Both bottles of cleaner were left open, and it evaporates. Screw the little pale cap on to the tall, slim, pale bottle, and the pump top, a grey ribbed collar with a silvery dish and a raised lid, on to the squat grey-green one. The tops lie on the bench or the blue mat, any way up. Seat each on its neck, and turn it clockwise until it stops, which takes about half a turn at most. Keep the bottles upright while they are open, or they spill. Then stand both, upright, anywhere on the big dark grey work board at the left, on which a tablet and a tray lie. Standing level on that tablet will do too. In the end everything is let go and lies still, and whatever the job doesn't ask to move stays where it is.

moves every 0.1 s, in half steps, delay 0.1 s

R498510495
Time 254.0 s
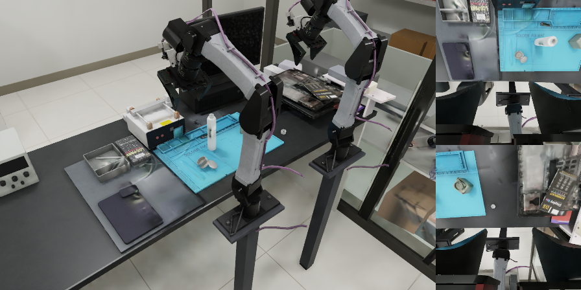C538 R583636561472589535578500563087 L473633475471587540578498562087

R495522490501498503500
R490552475506496507491
R486570456510494508491
R481592435512490513484
R480612428513490516489
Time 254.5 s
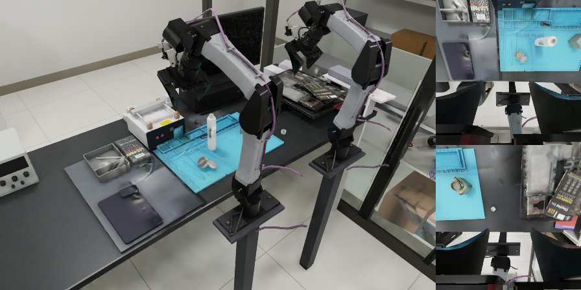C538 R579651557466585540575499567071 L473633475471587539578498562087

R479628424511490515484
R477632423510490514490
R476630431508494512486
R479630441507496511491
R482624461505500508491
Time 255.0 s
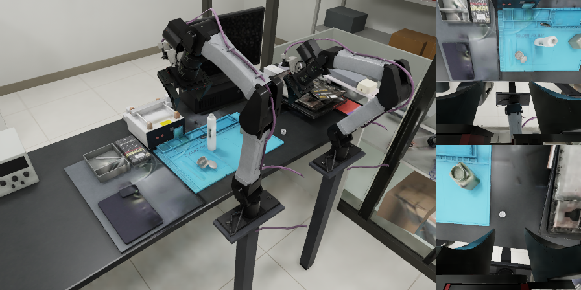C538 R573676544453578542567500574050 L473633475471587539578498562087

R488620476502502505495
R490602492
R494588500498506499500
R497562503497506497500
R503546499497504497500
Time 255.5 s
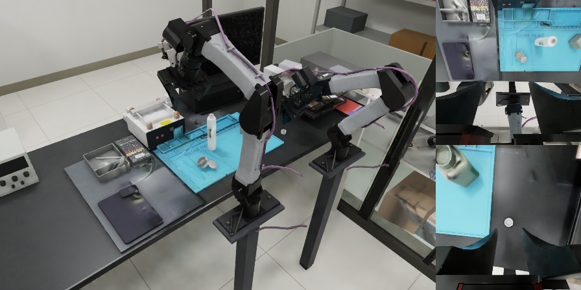C538 R570696543451576543567501574046 L473633475471587539578498562087

R503524499
R503512499
R503506499
R503504499
R503504499
R503504499
R503504499
